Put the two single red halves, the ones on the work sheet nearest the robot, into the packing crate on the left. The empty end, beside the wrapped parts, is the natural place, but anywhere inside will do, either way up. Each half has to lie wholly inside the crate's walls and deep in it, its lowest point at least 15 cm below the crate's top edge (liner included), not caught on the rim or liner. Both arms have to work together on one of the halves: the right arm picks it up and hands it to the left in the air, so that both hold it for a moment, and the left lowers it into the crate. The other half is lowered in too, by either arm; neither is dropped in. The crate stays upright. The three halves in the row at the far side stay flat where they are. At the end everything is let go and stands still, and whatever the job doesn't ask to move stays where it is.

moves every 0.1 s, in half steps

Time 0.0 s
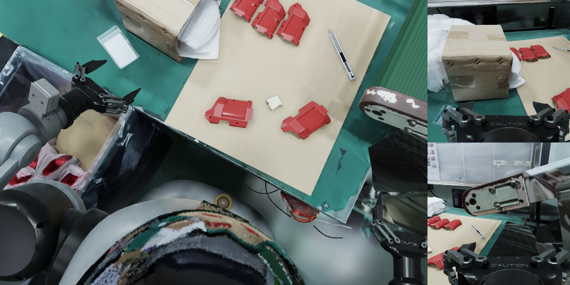C580 R601705261518526595598498482101e524662129 L450708326551559562577500437101e368633206

L512506497497506503500
L526512495493512506500
L546522494490522509500
L559530488487530514500
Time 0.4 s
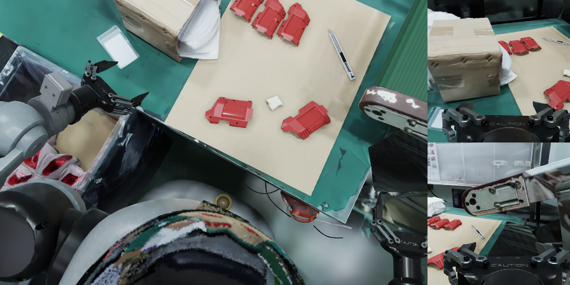C580 R601705261518526595598498482101e524662129 L457711324554566553570500428101e364633217

L563532487488532516500
L563530489488532516500e467480648
L561532490488532516500e475464668
L559534488490534517500
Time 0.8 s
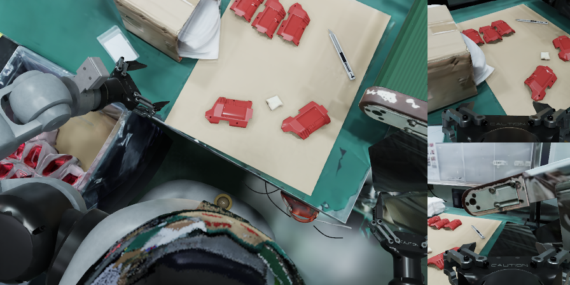C580 R601705261518526595598498482101e524662129 L470717322556576534551500414101e360629248

L558536486491532519500
L557536489491532521500
L557536489493532520500e573394718
L556536491496532522500
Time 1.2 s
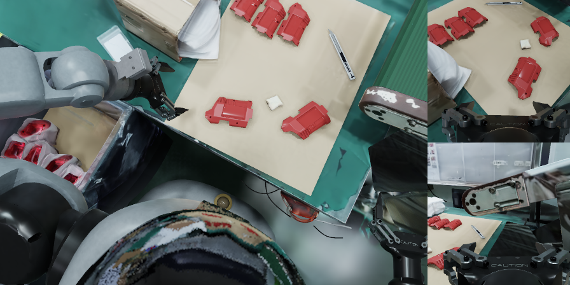C580 R601705261518526595598498482101e524662129 L482724319551584516531500405101e369615287

L555536489496534522500
L558532493497534521500
L561532494499532521500
L557528495501528518500
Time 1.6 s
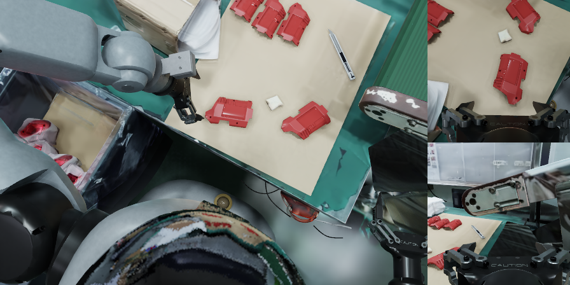C580 R601705261518526595598498482101e524662129 L494731316540592504508500400101e395602315

L537518500501518512500e596474555
L529516500501514510500e585474539
L527518499501516510500
L527516499500516508500
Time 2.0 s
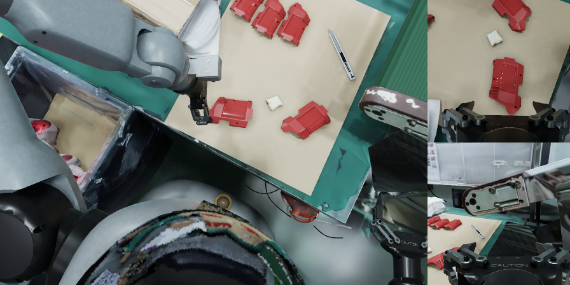C580 R601705261518526595598498482101e524662129 L500734316533594499496501400101e413598324

L523512500500512508500
L518508499502508506500e564478516
L513504501e550474509
L505506503501504504500
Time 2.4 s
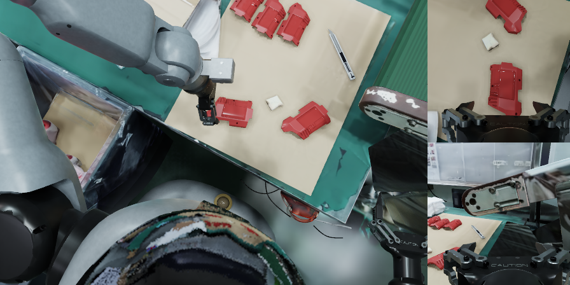C580 R601705261518526595598498482101e524662129 L504736315530595498491501400101e423595327

L506508500499504504500
L510506499501506504500
L513504501501506504500e545484505
L512504499501506504500e551480505
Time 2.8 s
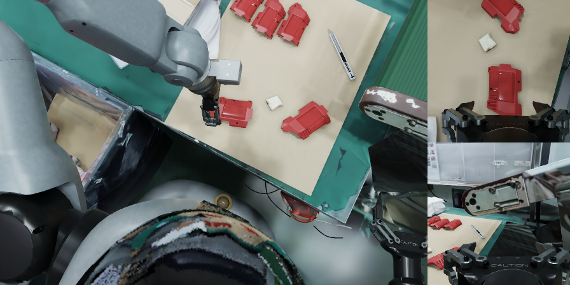C580 R601705261518526595598498482101e524662129 L506737315527596497487501401101e429594328

L507504502
L500504500
hold
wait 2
R497502503497498497500 L508510498500500500493
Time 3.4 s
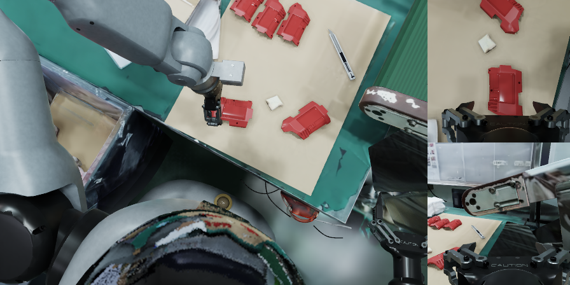C580 R601705261518527595598498482101e525661129 L506737315526596497486501401100e433593329

R495504503494496491500 L513518494500500500493
R486504510489492482500e537468476 L526530489500498500492
R478508512486488477500e548460471 L534538487e549530512
R469510515483484474500 L530538490e548528510
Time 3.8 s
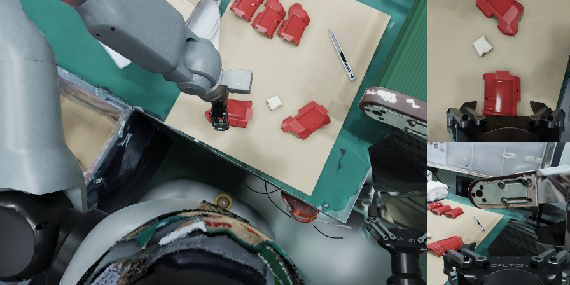C580 R599707262516533593598483489101e530657126 L511744312526597497487500401093e440598331

R473510516482486472500 L520534499
R474508517482486472500 L513526503
R472508518480486472500e536480488 L513518503
R474506517480484472500e541480489 L509508504500498500460
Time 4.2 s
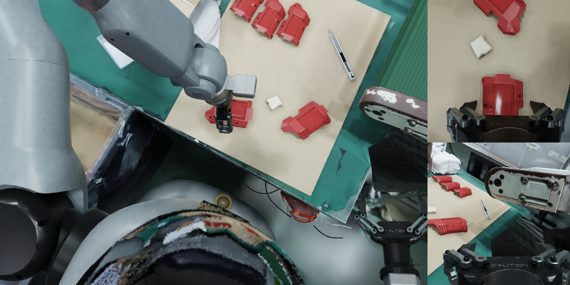C580 R595710265516543589592461502101e536654124 L513749312526597497487500401088e444602332

R469506517483484474500 L506502500500498500460
R474508517483482474500 L504498501500500500460
R470510518481480474500 L499498498500500500460
R472508520481480474500 L499498498500500500460
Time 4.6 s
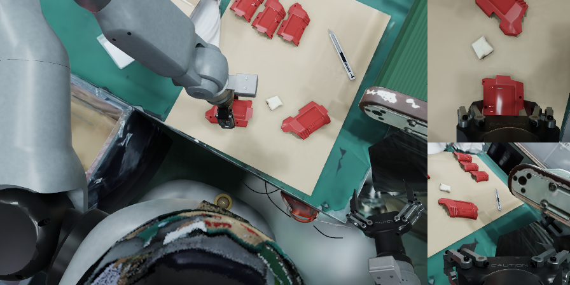C580 R590712268514552584582446520101e544653123 L513749312526597497488501401070e444602332

R471506522483480476500 L499498498500500500460
R473506522484478477500 L500490500
R472506520484478477500 L500480500
R475506521481478476500 L492464500499498498490
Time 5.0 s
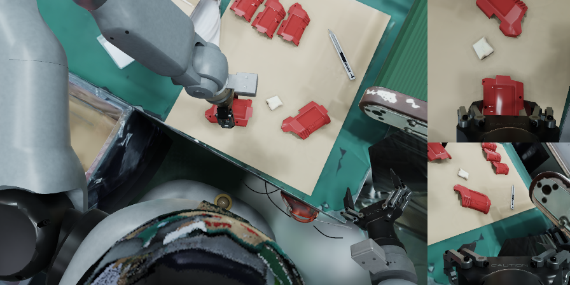C580 R586715271513561578567437539101e557652125 L513746313526597498488501401070e443600331

R471508522481478476500 L485450498499494498490e474454488
R471506524484476477500 L467448499500488500490e461452486
R469510523482474480500 L456450497500486500490
R473510524480474480500 L445456496500482500490
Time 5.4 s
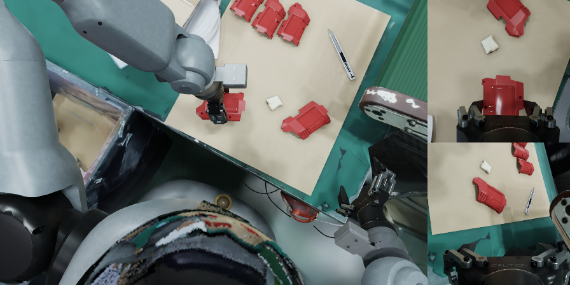C580 R581718274511570570548435558101e575653132 L506736314527596501497502400070e433592328

R474508526480472480500 L447456494499482498490
R474506528482472480500e582518567 L442466493499482498490
R476508525483474482500e569526571 L439476496499482498490
R474510528481474484500 L434490493500482500490
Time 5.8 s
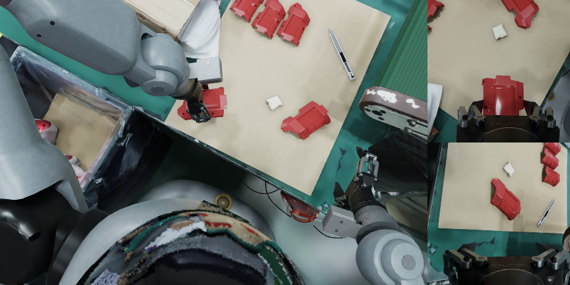C580 R575720279508579561527440575101e591656146 L495730314527596505511502401070e418587323

R479510529481472482500 L432498495500482500490e437492473
R482512532479472485500e538550589 L431500496499482498490
R482512532480472487500e519564588 L430500500499482498490
R479512539480472489500 L431502498499480498490
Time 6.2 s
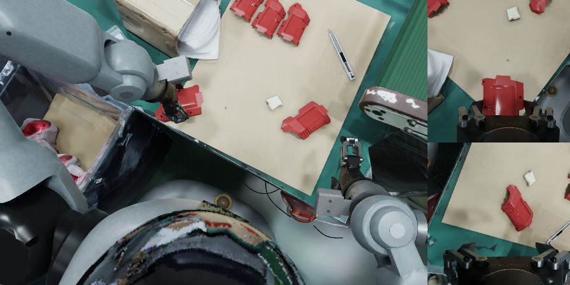C580 R571723283505587549505451587101e600664164 L480730314527596509524502403070e404587316

R479512537480472489500 L431502498499480498490
R479512539481472491500 L431502496499482498490
R479516539479472491500 L433502497499482498490
R482516540478472494500e526508613 L433502497499480498490
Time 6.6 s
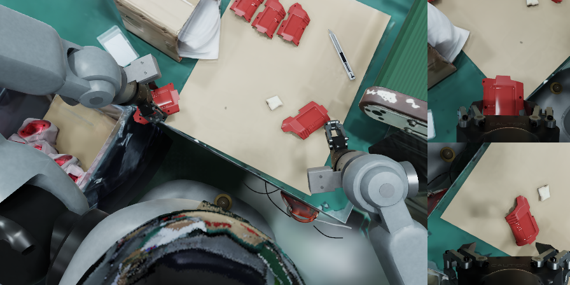C580 R565727289502594535483466592101e603672185 L466730314527595513537502407070e391587307

R480516543478472496500e542480619 L431502498499480498490e439500442
R489516542478472494500 L431502496499482498490e454490446
R486520541476472496500 L432502495499482498490
R487520543474472497500e536434627 L431502496500480500490
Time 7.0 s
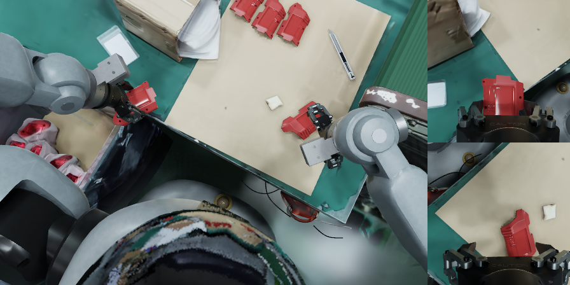C580 R560731296497598518463482591101e610665208 L452730315526595517550502413070e383583297

R489518544475474499500e523434624 L429502498500480500490
R494516547477474498500 L429502498500482500490
R495518545479476499500 L426504501500482500490
R494516533484484500500 L426504501500480500490
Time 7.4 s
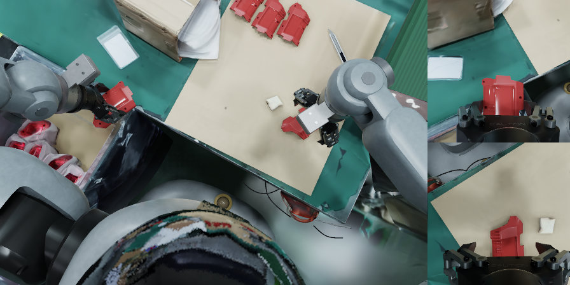C580 R556735304494600501447496585101e612656229 L438731315525595521561501421070e385576294

R500510523489490499500e497462557 L426502501500480500490
R503504510495496497500e505462534 L428502501500482500490
R506500507 L426502503500482500490
L426502503502482499490
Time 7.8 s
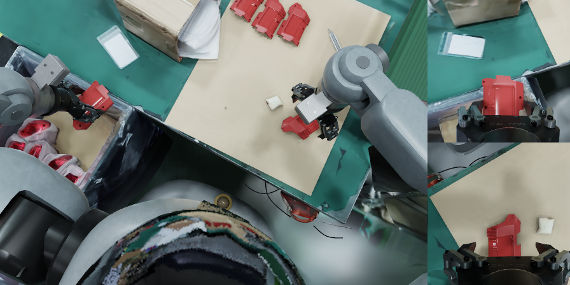C580 R556735306496600498445500583101e612650236 L424731315523594524571501429070e386572292

Re509466512 L424502504502480499490
Re510456516 L426502501500480500490
R511498501 L427502505500482500490
L429502505502482499490
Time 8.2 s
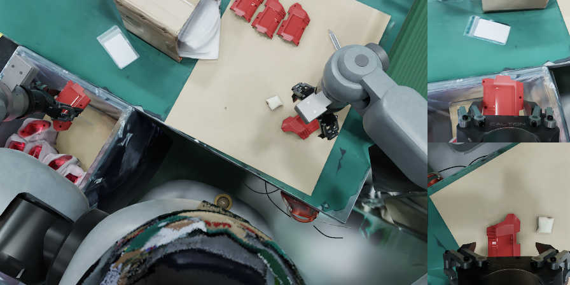C580 R557735306496600498445500583101e613646238 L410732315520594527580500440070e386571290

Re508460514 L437500504502484501490
Re509448518 L455500502500488500490
R509498502 L466500503500492500490
L466500503500492500490
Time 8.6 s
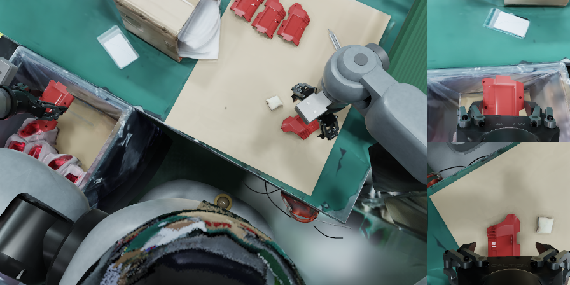C580 R557735306496600498445499583101e614641239 L401732316517594529585501447070e386570290

Re504458515 L471500501500492500490
Re505450519 L478500502
R505498503 L484502502502496499490
L488502501
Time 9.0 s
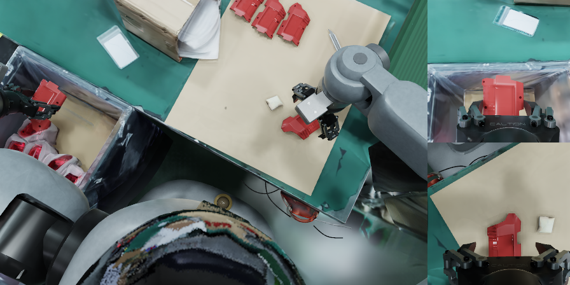C580 R557735306496600498445500583101e614636241 L397732316516594530587501450070e386571289

L487500499499496498490
Re500460516 L488500501
Re501456518 L486500502500496500490
R505496503 L490500501
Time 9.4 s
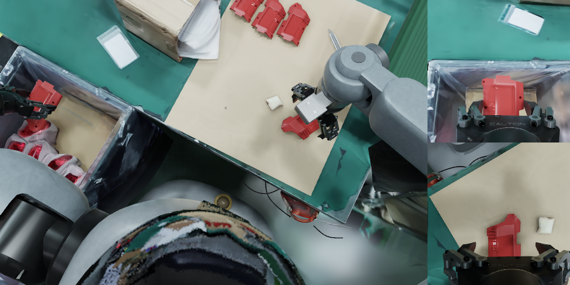C580 R557735306496600498445500583101e614632243 L394732316516594530588500452070e385571289

R500500500 L496500501
hold
hold
hold
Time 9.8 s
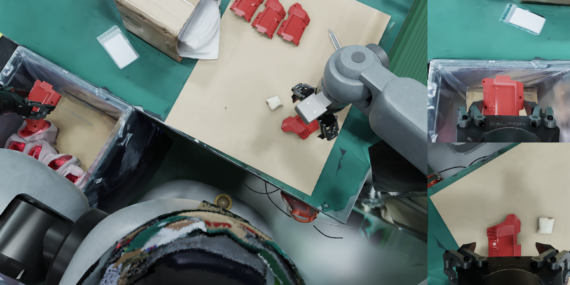C580 R556736306496600498445500583101e614632243 L394732316516594530588500452070e385571289

hold
hold
hold
hold
R497510497500500500492 L500510500
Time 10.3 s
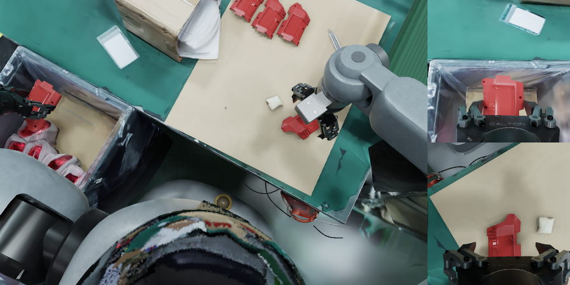C580 R556736306496600498445499583101e614631243 L394732316516594530588500452070e385572289

R495522495500500500492 L500520500
R489540490498500501492 L501540502499500502490
R488554487 L499556504
R490552486 L502566506496500501490
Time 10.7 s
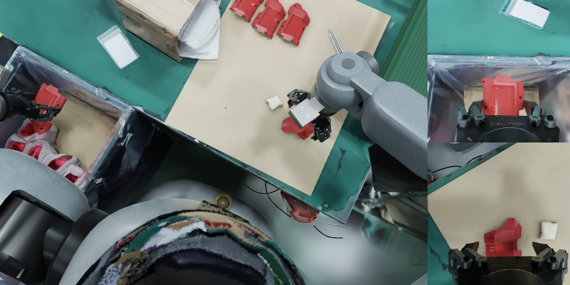C580 R555743305495600498445499583092e613634244 L394741316515594529588500453070e380580290

R493546488e492512508 L499570504
R494532493e494504508 L498570509499500502490
R498524494 L497572505497500503490
R499512498500500500460 L498570509
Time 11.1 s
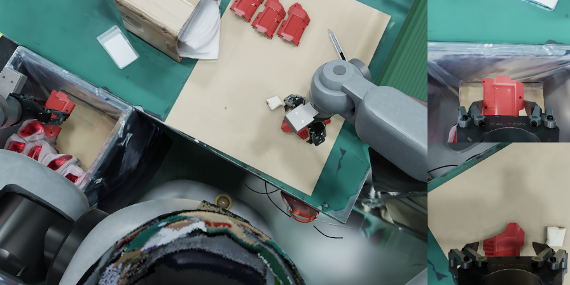C580 R554749304495600498445500583087e612636246 L395756316514595527588500453070e373594289

R499506496500500500460 L498570509499500502490
R499502498500500500460 L498570507497500503490
R499502496500500500460 L498568509
R499502496500500500460 L496570509499500502490
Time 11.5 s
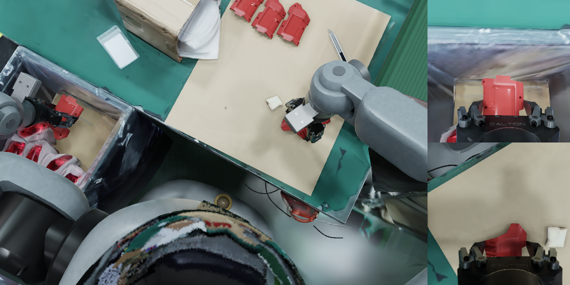C580 R554749304496600498445500584071e612636246 L395770317513596524588500452070e367610284

R499502496500500500460 L494572508
R497492497 L497570511499500502490
R495482495 L494568508
R489460497501500502490 L498568507
